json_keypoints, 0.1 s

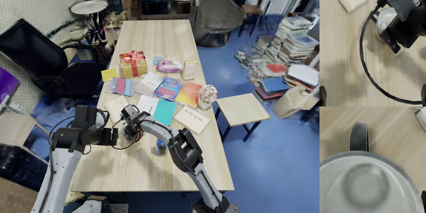R 400 152 75, 34 33 -88, 70 -71 1, 97. L 259 228 266, 51 -5 -86, -8 -100 1, 98. Camera -83 -16 877, 63 1 -78, 0 -100 -2
{"right": {"points": [359.2, 112.8, 181.2, 359.2, 193.9, 75.0, 441.3, 110.3, 75.9]}, "left": {"points": [197.5, 233.4, 368.9, 254.1, 168.9, 266.3, 263.8, 286.7, 265.6]}}

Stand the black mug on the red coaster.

{"right": {"points": [340.2, 103.0, 218.2, 338.7, 186.4, 113.6, 423.0, 103.8, 113.2]}, "left": {"points": [164.1, 178.5, 321.7, 236.7, 113.8, 229.8, 241.6, 231.9, 226.7]}}
